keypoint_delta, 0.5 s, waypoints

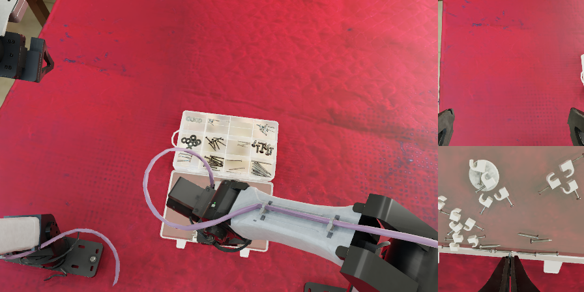R 10 788 162, 0 100 8, 100 1 -3, 1. L -339 523 402, 10 88 47, 98 0 -19, 90. Camera 840, 0 91 42, 100 0 0

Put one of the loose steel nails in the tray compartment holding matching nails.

R559460660505501481493500495 L500500500
